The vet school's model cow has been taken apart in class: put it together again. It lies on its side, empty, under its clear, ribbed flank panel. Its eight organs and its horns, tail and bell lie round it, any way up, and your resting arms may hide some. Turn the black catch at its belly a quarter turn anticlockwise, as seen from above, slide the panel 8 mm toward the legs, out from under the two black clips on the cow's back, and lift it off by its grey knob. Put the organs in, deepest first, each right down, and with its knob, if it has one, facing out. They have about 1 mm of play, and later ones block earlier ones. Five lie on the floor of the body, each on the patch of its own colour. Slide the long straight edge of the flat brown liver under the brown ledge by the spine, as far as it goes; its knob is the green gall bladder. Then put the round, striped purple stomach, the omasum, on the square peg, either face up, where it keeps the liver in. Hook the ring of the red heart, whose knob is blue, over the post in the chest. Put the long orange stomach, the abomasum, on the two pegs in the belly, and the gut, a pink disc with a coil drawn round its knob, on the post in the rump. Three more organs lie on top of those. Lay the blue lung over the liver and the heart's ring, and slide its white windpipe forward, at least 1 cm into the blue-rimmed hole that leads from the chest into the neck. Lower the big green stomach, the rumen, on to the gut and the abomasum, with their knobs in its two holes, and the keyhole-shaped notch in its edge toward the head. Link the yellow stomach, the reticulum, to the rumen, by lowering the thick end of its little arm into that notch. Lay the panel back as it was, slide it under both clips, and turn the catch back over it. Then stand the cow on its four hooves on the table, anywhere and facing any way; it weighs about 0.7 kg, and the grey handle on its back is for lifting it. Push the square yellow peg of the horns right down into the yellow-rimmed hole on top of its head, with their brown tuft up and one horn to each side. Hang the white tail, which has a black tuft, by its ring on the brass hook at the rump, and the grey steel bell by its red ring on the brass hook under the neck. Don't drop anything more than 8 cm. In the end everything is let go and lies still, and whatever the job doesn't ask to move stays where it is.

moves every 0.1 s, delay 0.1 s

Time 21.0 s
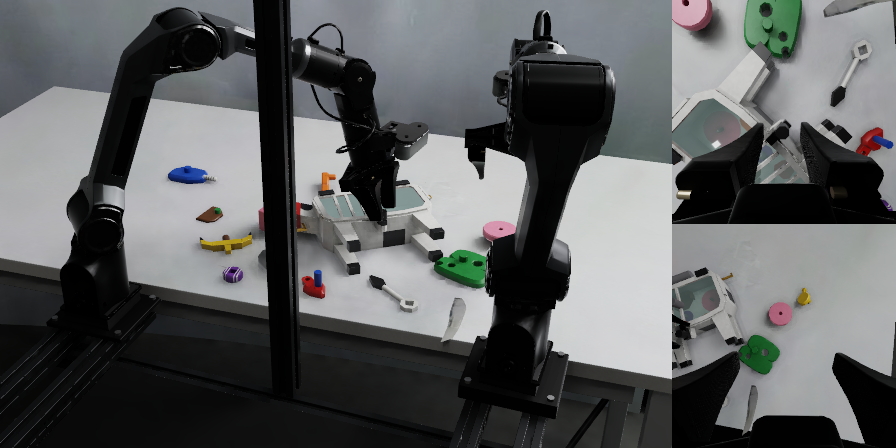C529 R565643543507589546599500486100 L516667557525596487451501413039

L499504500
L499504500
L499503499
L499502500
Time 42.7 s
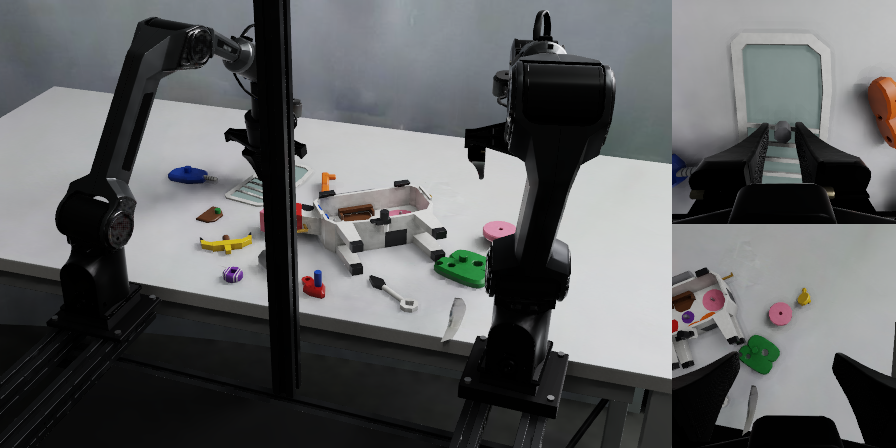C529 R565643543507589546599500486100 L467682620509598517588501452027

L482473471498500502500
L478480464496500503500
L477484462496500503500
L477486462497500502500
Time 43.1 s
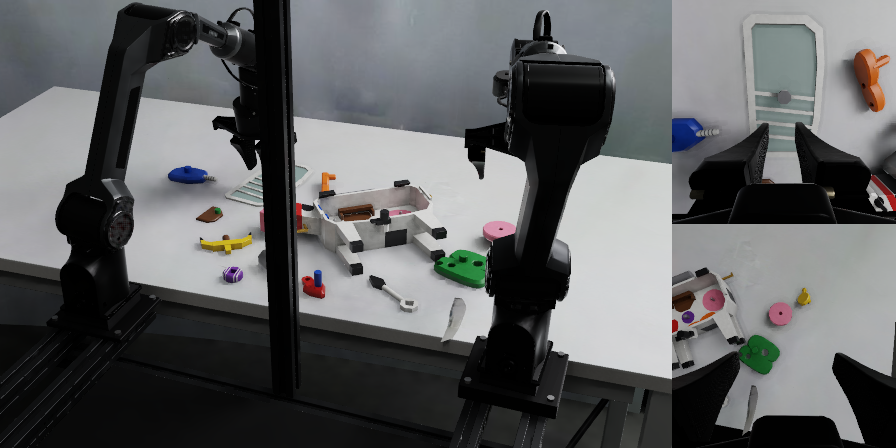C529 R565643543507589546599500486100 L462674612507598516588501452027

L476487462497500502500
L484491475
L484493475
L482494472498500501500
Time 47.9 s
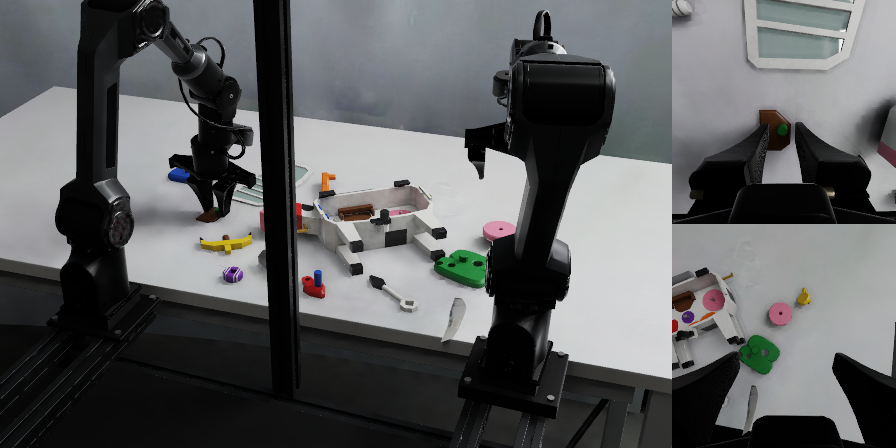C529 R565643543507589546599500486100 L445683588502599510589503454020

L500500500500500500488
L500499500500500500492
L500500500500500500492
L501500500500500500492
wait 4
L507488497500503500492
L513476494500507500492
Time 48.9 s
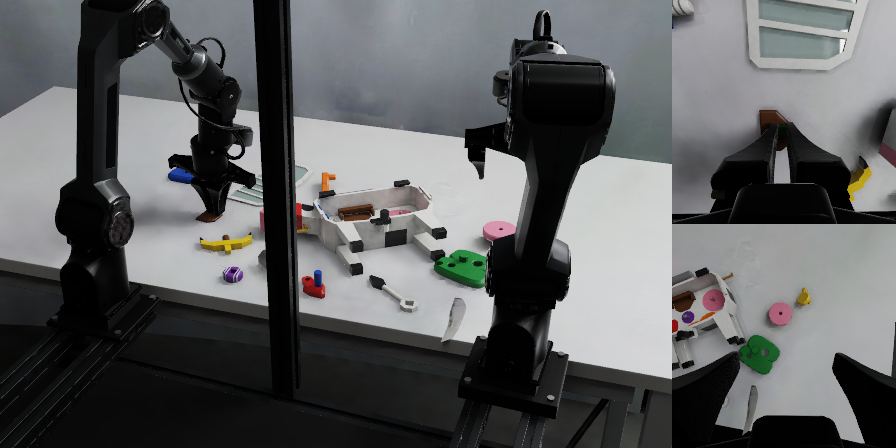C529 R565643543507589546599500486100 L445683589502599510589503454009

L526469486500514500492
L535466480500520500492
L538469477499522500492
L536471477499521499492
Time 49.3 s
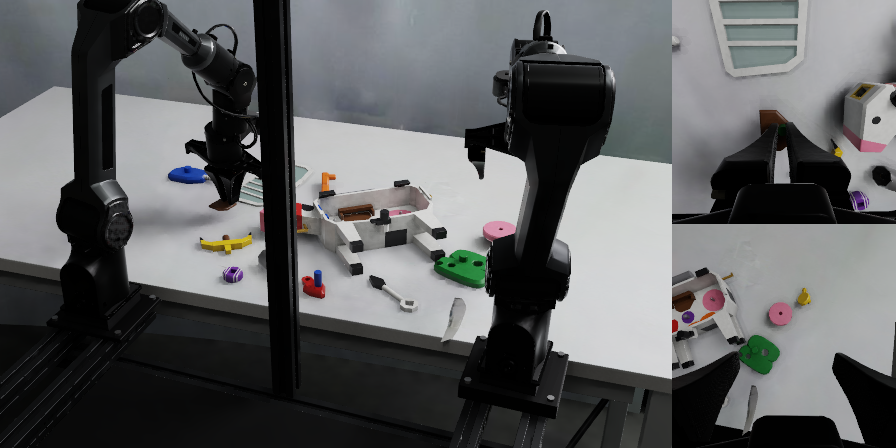C529 R565643543507589546599500486100 L454675585502599510580504441009

L529476480499516499492
L531479486500515499492
L535480490500515499492
L538481492500515498492
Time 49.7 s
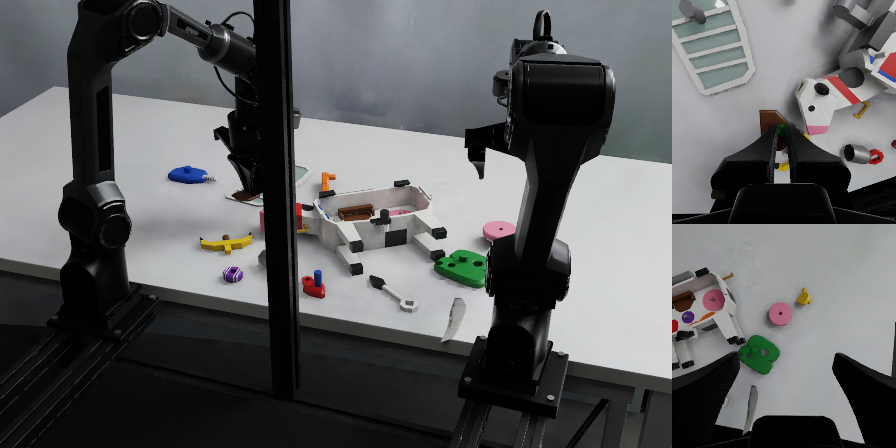C529 R565643543507589546599500486100 L465668579505599509567504426009

L540486494499514498492
L542490496499513499492
L543492498499513499492
L529494498499509499492
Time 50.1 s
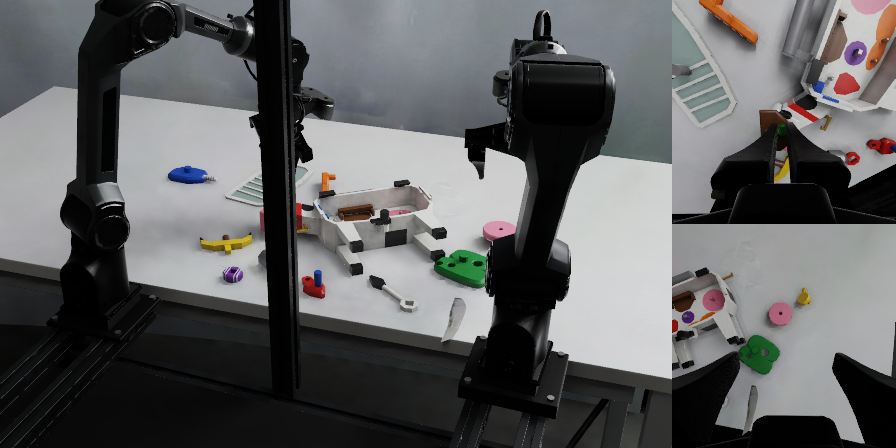C529 R565643543507589546599500486100 L479663579508599509555504417009

L529495496499508499492
L533495494499509499492
L541494493500511499492
L529495494499509499492
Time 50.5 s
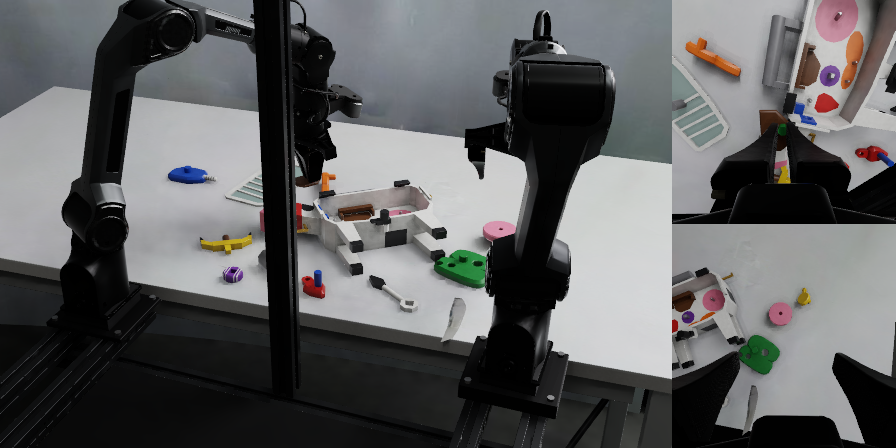C529 R565643543507589546599500486100 L490662579510599509547503412009

L529497492499509499492
L533497490499510499492
L540497487499512499492
L529497489499509499492
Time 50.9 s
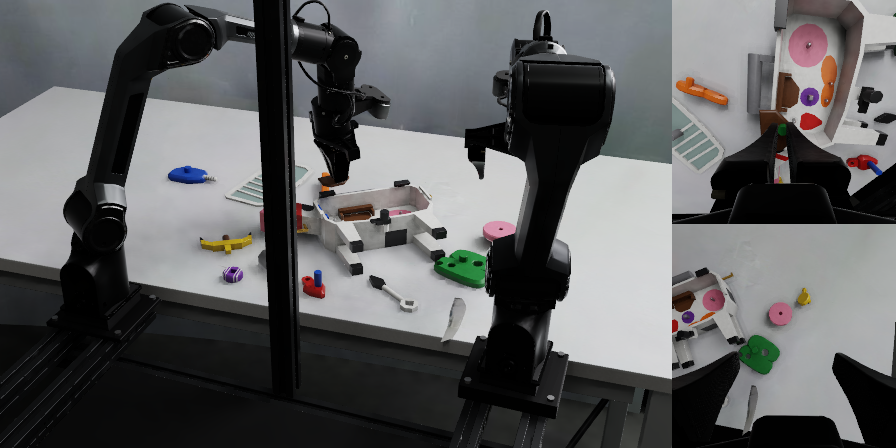C529 R565643543507589546599500486100 L501662577511599508538503407009

L519507491498506501492
L512515494498504502492
L511519495497504502492
L509516495498503502492
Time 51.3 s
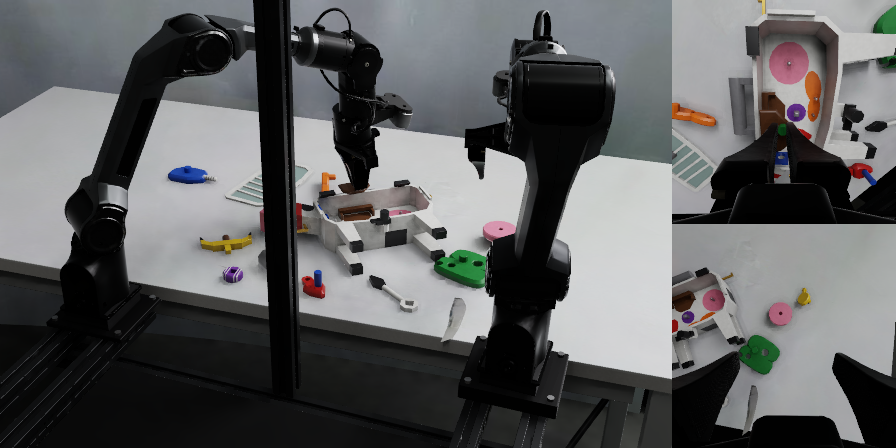C529 R565643543507589546599500486100 L507665575510599506532503405009

L507512497
L505509498
L504507500
L503507500
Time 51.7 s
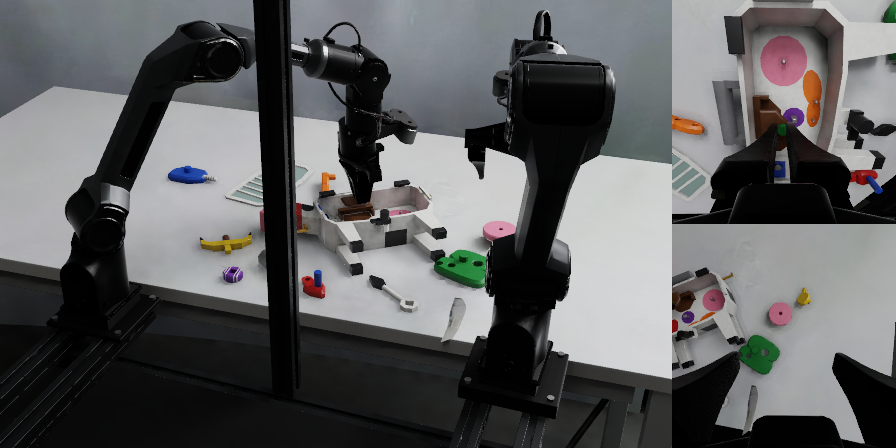C529 R565643543507589546599500486100 L508670574508600504530502405009

L502508500
L501509500
L500510500
L500507500
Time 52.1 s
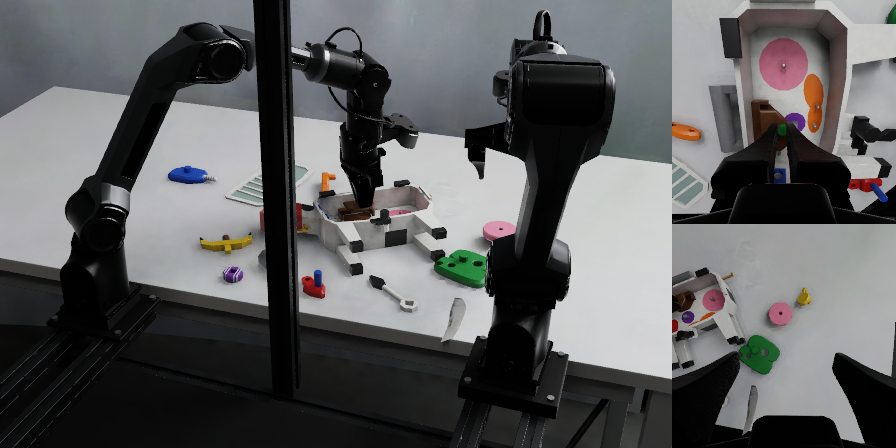C529 R565643543507589546599500486100 L509673575509600505530502405009

L500504500
hold
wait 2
L499502500
L499503500
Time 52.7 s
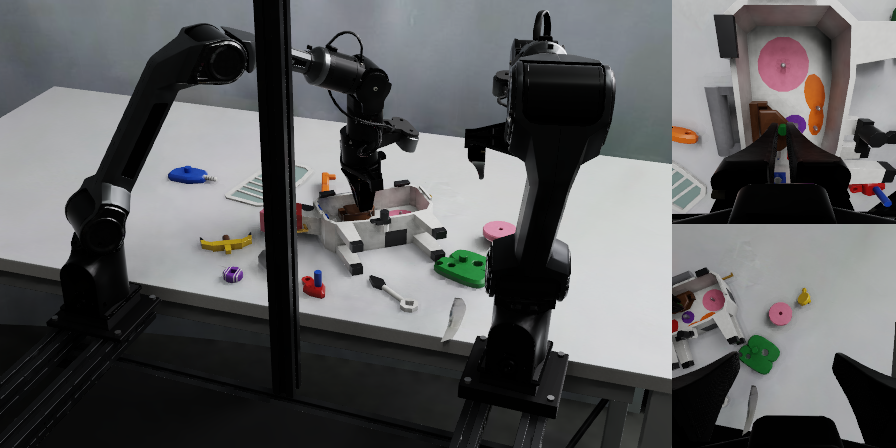C529 R565643543507589546599500486100 L509674575509600505529502404009

L499503500
L500503500
L500503500
L500504500
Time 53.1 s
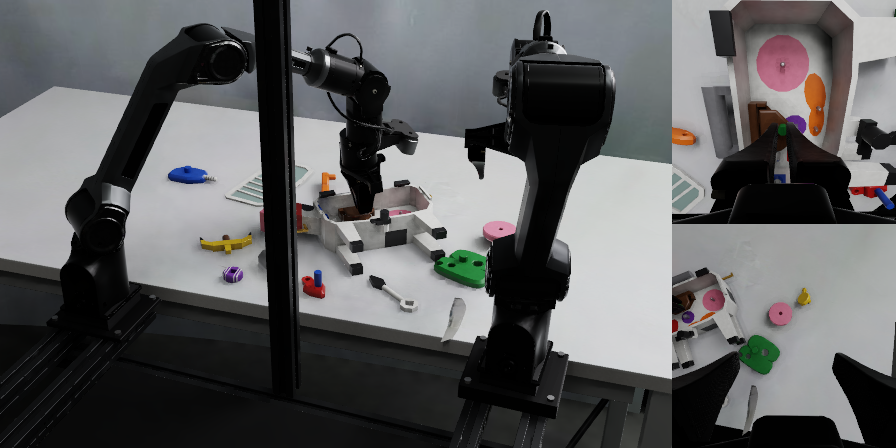C529 R565643543507589546599500486100 L509675574509599505529502404009

L500505500
L500506500
L500507500
L500509500
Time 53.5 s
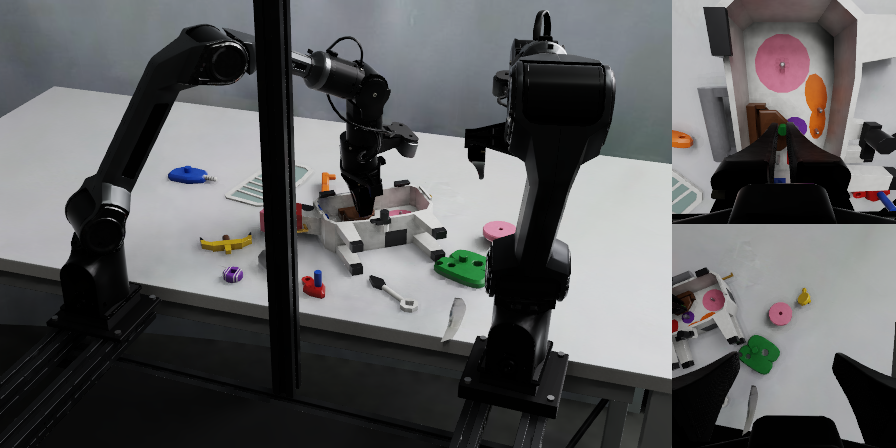C529 R565643543507589546599500486100 L509676574509599505529502404009

L500509501
L500506500
L500503500
hold
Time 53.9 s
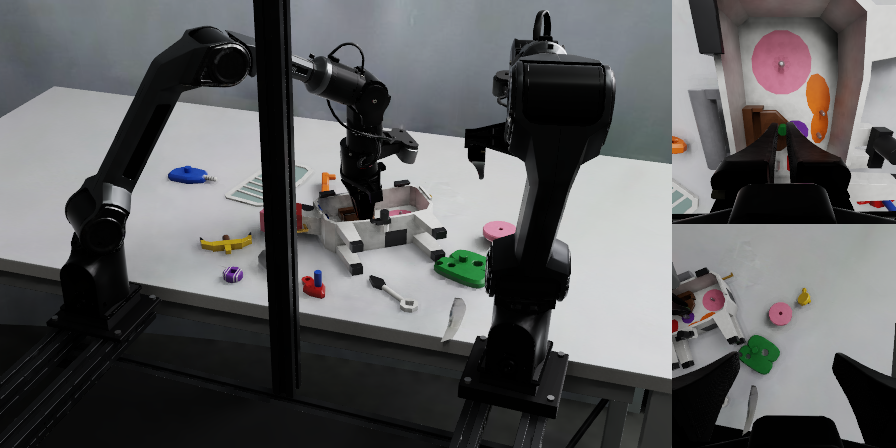C529 R565643543507589546599500486100 L509679574509600504529502404009

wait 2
L499500503
L498499506
L498499506
L498499508
L497499510
L497498509
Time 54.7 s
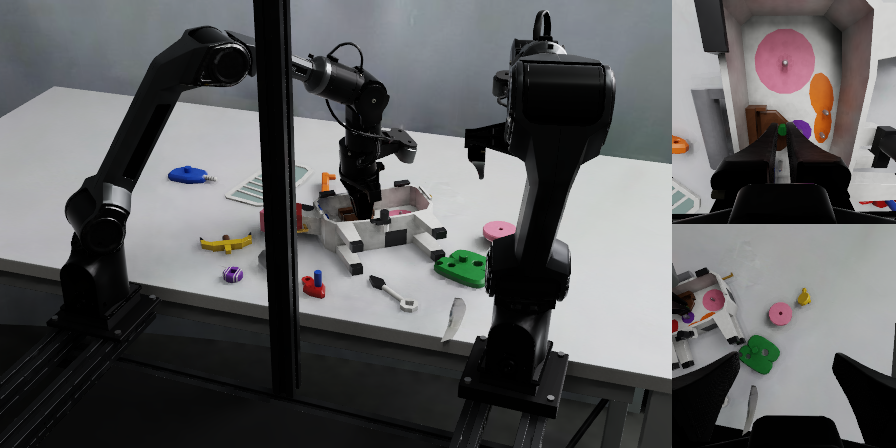C529 R565643543507589546599500486100 L509679575509600504529501404009

L499499506
L500499503
L500499503
L500499503
L500499502
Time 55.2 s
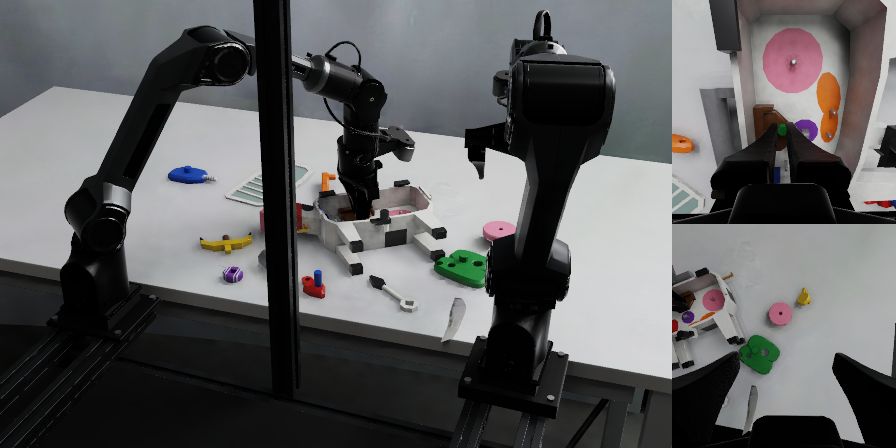C529 R565643543507589546599500486100 L508679577509599504529502404009

L500499501
L500499500
hold
hold
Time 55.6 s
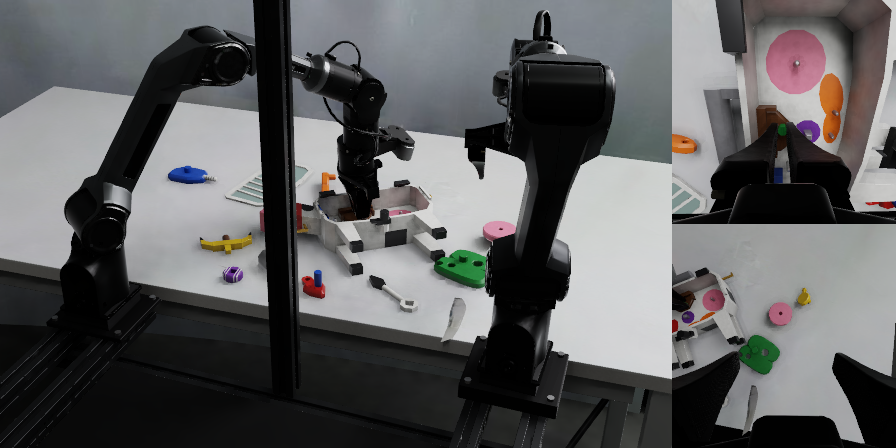C529 R565643543507589546599500486100 L508679578509599505529502404009

hold
hold
L501499500499500500514
L501499500500500500506
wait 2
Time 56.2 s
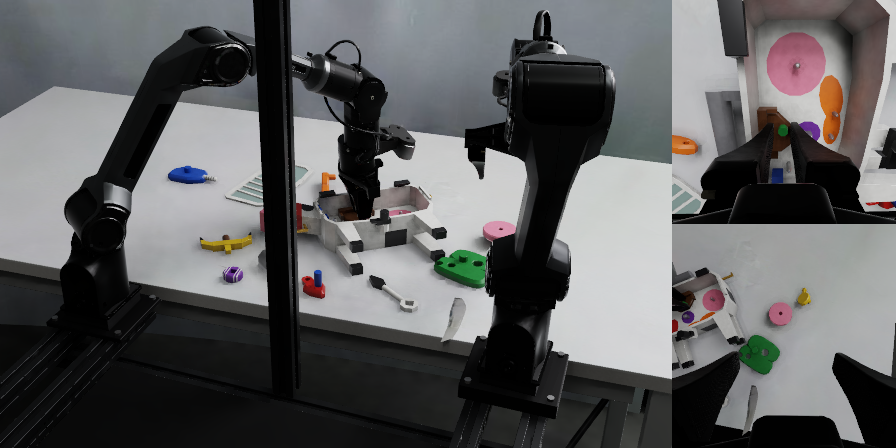C529 R565643543507589546599500486100 L509679578510599504529501404016

hold
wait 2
L499487500
L499475500
R489499509498500503460 L497462501501500498500
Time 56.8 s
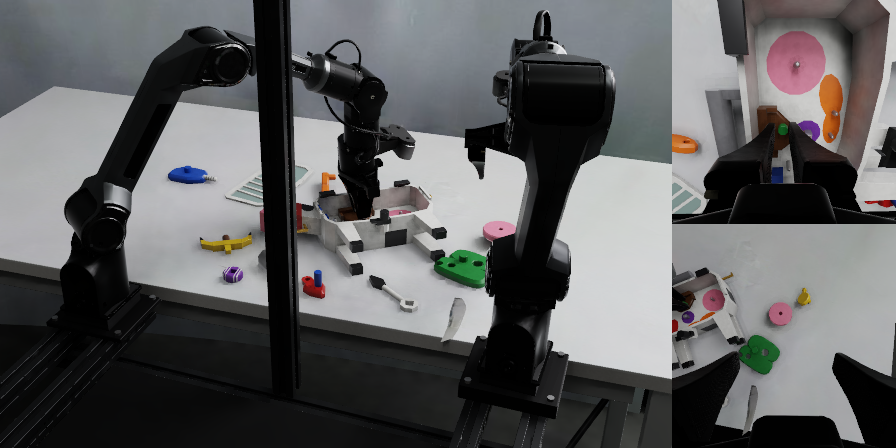C529 R565643543507589546599500486100 L508678578509600504529501404015

R478497519496500506460 L496453502501499497500
R480497517497500505465 L498465502501499497500
R476499517496501505484 L488472506501495497500
R470500519494501506495 L479476510502492497500
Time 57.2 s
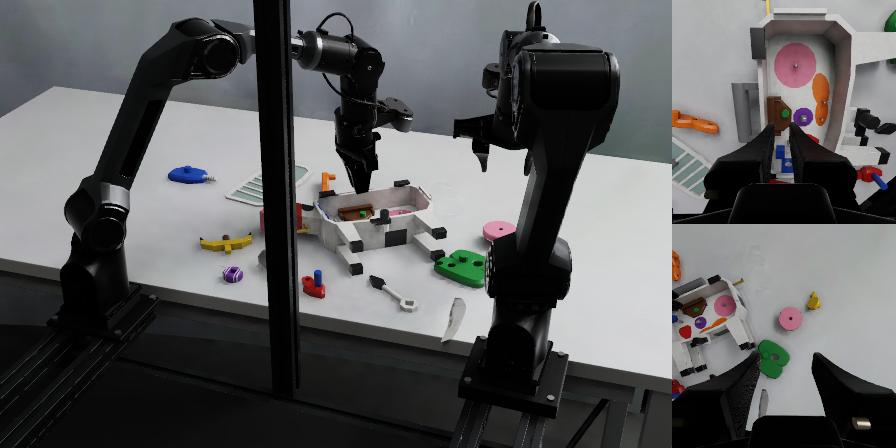C529 R560643547503590544599504486052 L507666578510599505530502405015

R465499522493501507500 L472476513502489496500
R463501521493501506500 L468477513503488496500
R461503519493501506500 L465478512503487496500
R460504518492502506500 L466479512504487495500
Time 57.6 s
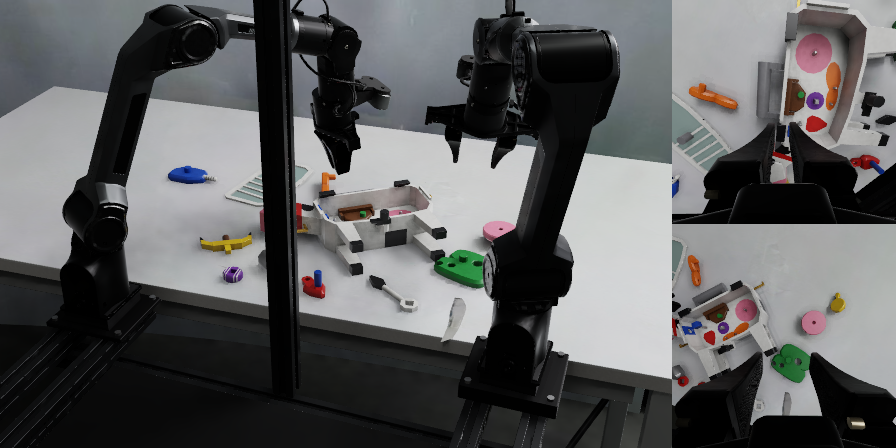C529 R548642554497592539598510485050 L498659582512599508540502408015

R460504515492502505500 L466480511504486495500
R458506513492502504500 L464481510505486495500
R458507511492502504500 L464482510505486495500
R457508509492502503500 L463483508505486495500
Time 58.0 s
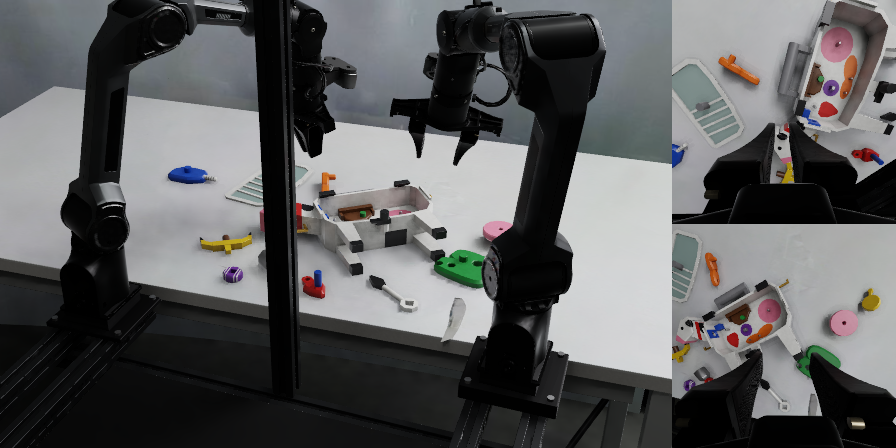C529 R535644560492594532597514483050 L486652585515598513554503416015

R457509507492502503500 L462484506505486495500
R457509505493501502500 L462484505506486495500
R457510502493502502500 L461486503506486495500
R456511500493502501500 L461488501506486495500
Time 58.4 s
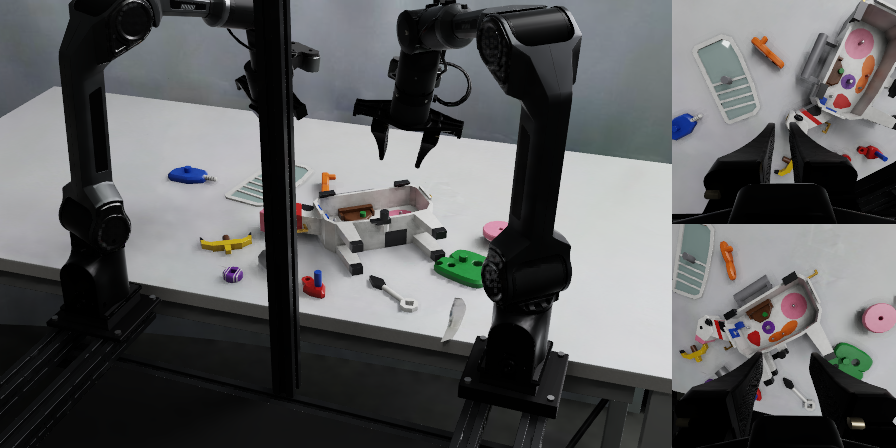C529 R521647563490596526597516480050 L473647586517596520566504425015

R457512498492502501500 L461489500506486495500
R457513496492502500500 L461491497506485495500
R458514494493502500500 L462492496506485495500
R458514492493502500500 L463493495506486495500
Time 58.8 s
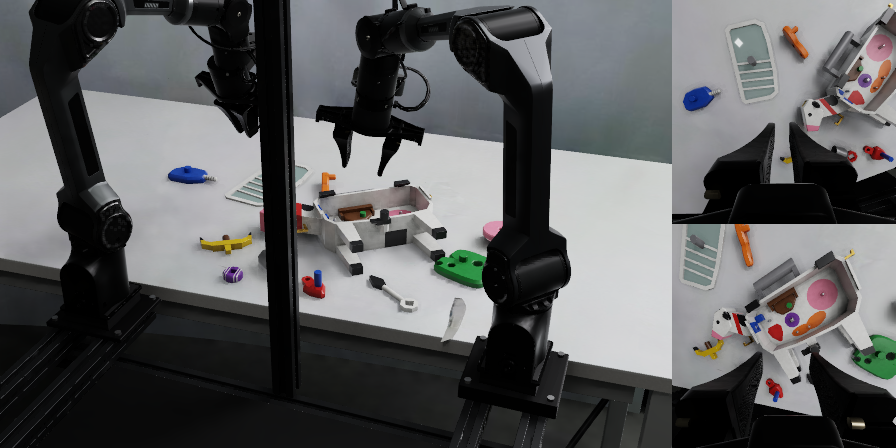C529 R507650563489597520596515478050 L460644585518594528578504437015

R459514490493502499500 L463495493506486495500
R459515488493502499500 L464497492506486495500
R460515486493502499500 L465498491506486495500
R461516484494502498500 L467500490506486496500
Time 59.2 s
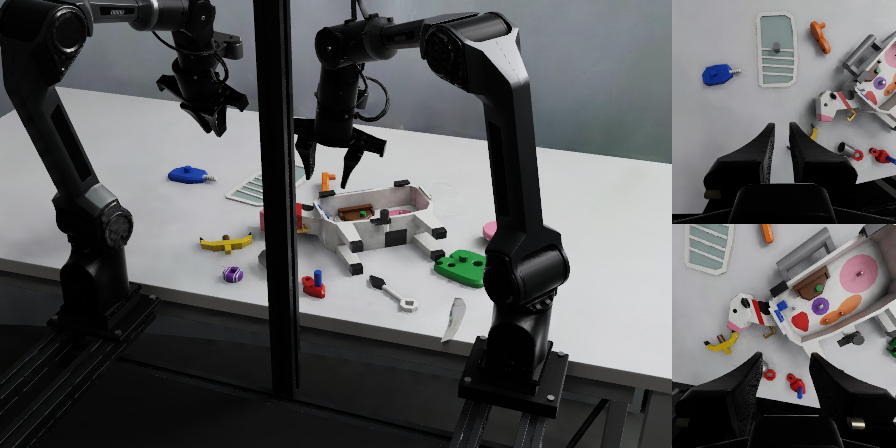C529 R492655560489598515596514475050 L448642581517592535587503450015

R461517482494502498500 L470501490506487496500
R462517481494502498500 L471502490506487496500
R464518480494502497500 L482501494505492497500
R465518478495502497500 L491500499504496498500
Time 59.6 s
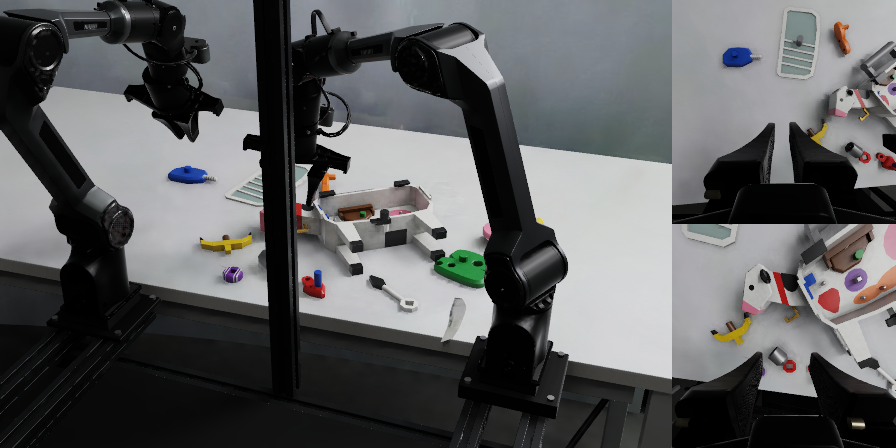C529 R479660555490599510596512473050 L438643577515590541593501463015

R466518477495502497500 L498499502503498499500
R467518475495502497500 L499499503
R470518475495502496500 L499499502
R474517476496502496500
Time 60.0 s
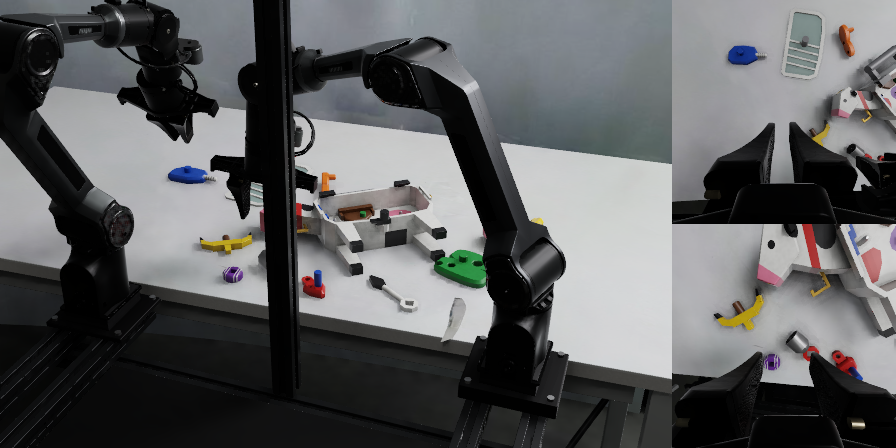C529 R468666548493600506595509471050 L436643577515589543594501466015

R480513480496502497500
R485511483497501497500
R488509485497501497500
R490509487498501497500
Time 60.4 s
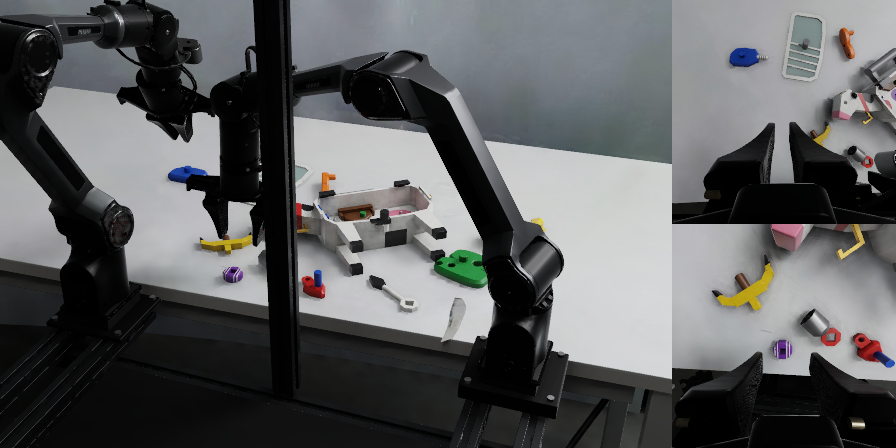C529 R461670542495600503595506470050 L436642577515588545594501466015

R492508488498501498500
R494507489498501498500
R494505491
R494505492
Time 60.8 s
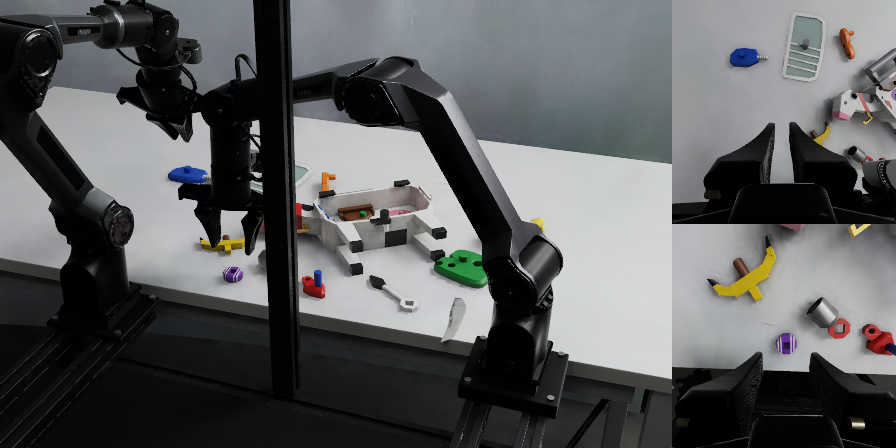C529 R458672539496600502595504469050 L436642577515588545594501466015

R494505491
R495505491498500497500
R497504493498500497500
R499503495
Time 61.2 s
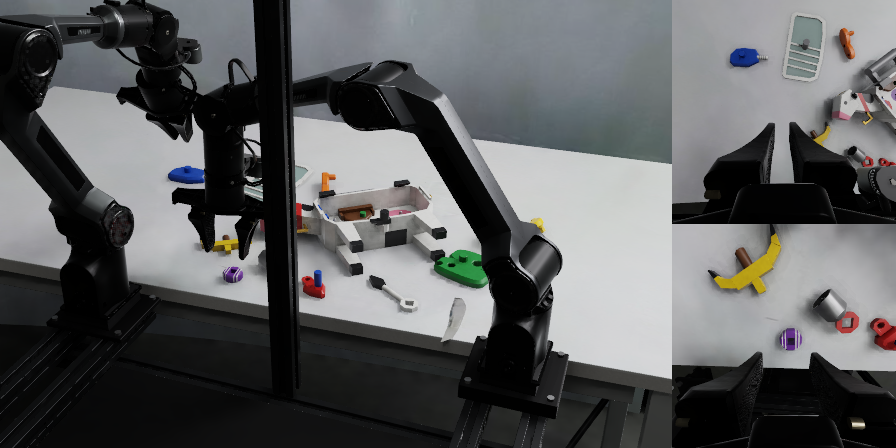C529 R456673538496600502595504468050 L436642577515588545594501466015

R501502496
R501502496
R501502496
R501502496
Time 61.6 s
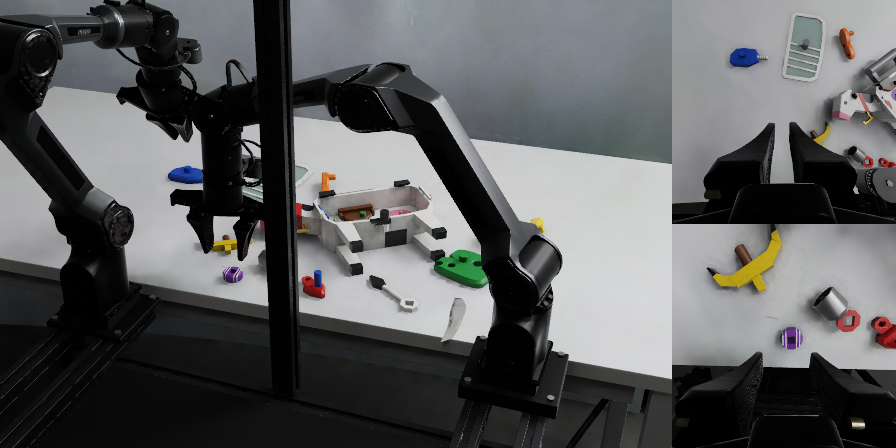C529 R456674537497600502595503468050 L436642577515588545594501466015

R501502497
R500501498
hold
hold
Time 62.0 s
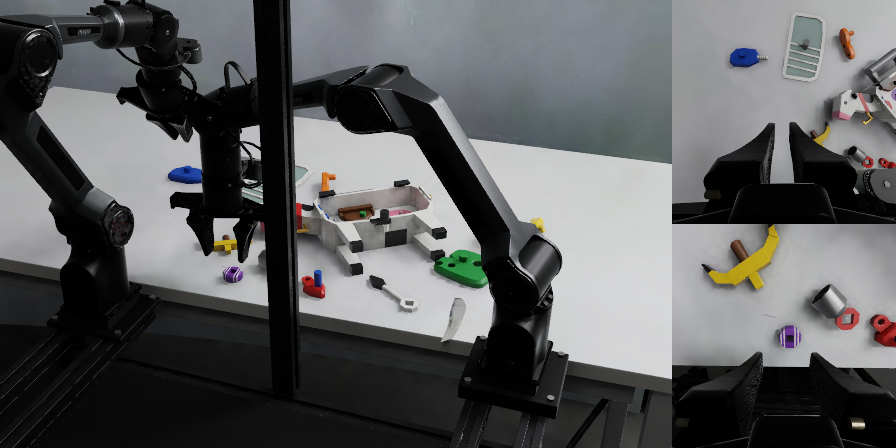C529 R456674537498600501595502468050 L436642577515588545594501466015

hold
hold
R503509503499499499500
R504516505499498498500
R504517505499497498500
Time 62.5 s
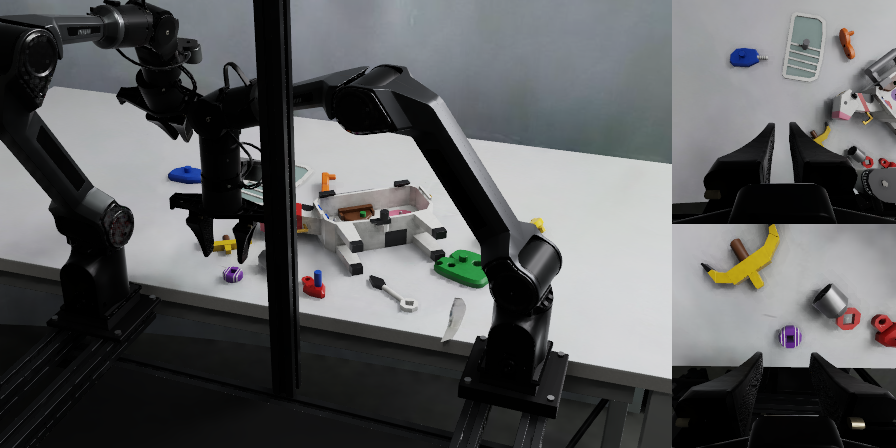C529 R456675537499600500595501469050 L436642577515588545594501466015

R503517506500497499500
R502514507
R501514507501498501500
R501514506
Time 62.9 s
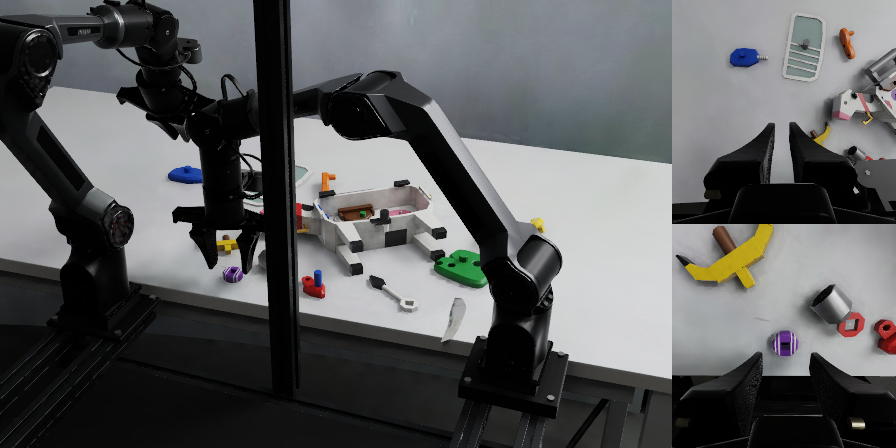C529 R457680537502600499596497471050 L436642577515588545594501466015

R501511506
R501510505
R501510505
R501512504
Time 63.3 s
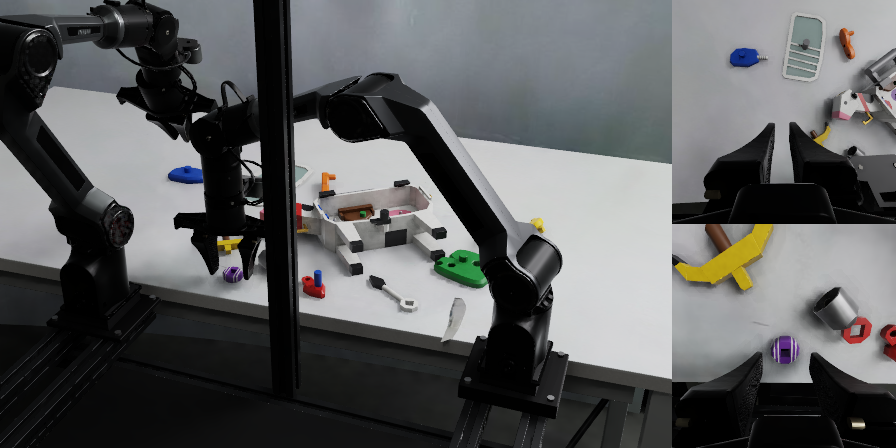C529 R458682537502600499596497471050 L436642577515588545594501466015

R501512504
R501509504
R501506505
R501504505
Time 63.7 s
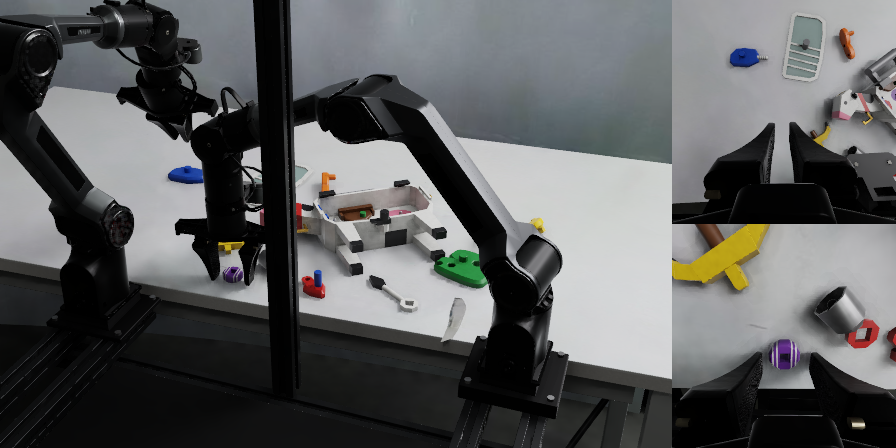C529 R458685537502600499596497471050 L436642577515588545594501466015

R500503505
R500503504
R500503504
R501503504
R501502502
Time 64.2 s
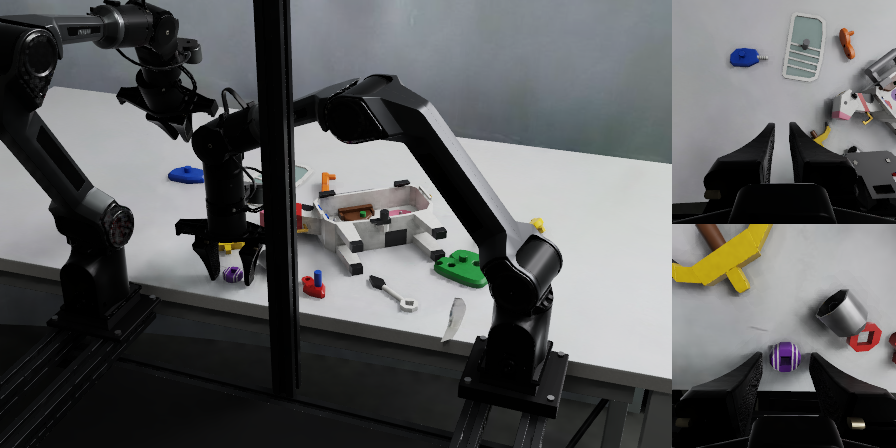C529 R458685537502600499596498472050 L436642577515588545594501466015

hold
hold
hold
R500500500500500499460
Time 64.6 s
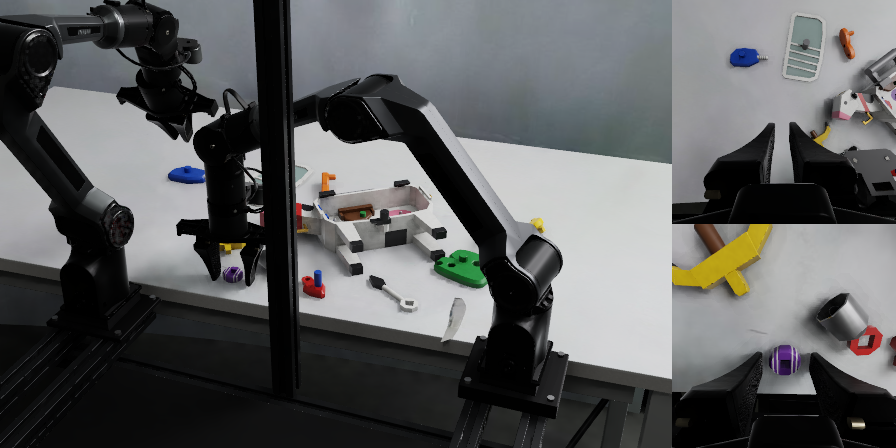C529 R458686538501600499596499472050 L436642577515588545594501466015

R500500500500500499460
R500500500500500499467
R499500500500500500471
R499500501500500500471
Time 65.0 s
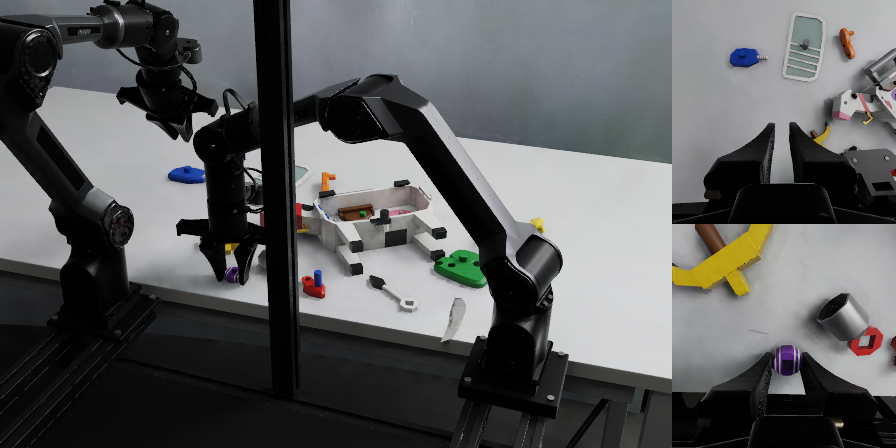C529 R458686538501600499596499472030 L436642577515588545594501466015

R499500501500500500471
hold
hold
hold
